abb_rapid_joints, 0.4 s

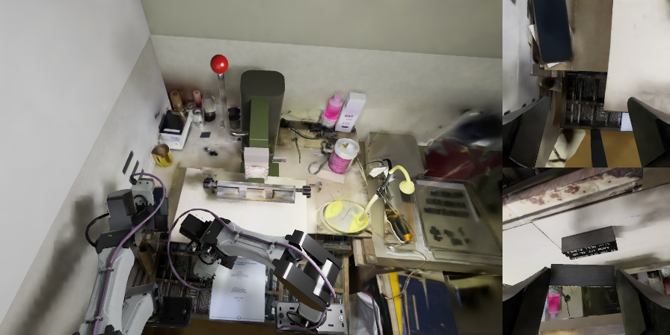R joints 62 100 65 -48 13 -96, 221 32 69, 26 0 -96, 37 92 10, 70. L joints 14 53 33 -26 10 10, 253 268 114, 70 0 -71, 0 -100 1, 87. Camera -83 -37 947, 54 0 -84, 4 -100 2
T_ROB_R: MoveAbsJ [62.4,100.2,64.9,-47.5,13.4,-96.2], vmax, fine, tool0;
T_ROB_R: g_MoveTo 69.5;
T_ROB_L: MoveAbsJ [13.7,53.2,32.8,-25.8,9.8,9.7], vmax, fine, tool0;
T_ROB_L: g_MoveTo 86.7;

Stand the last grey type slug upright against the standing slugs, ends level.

T_ROB_R: MoveAbsJ [68.9,94.9,50.4,-31.4,20.8,-111.9], vmax, fine, tool0;
T_ROB_R: g_MoveTo 59.3;
T_ROB_L: g_MoveTo 86.8;
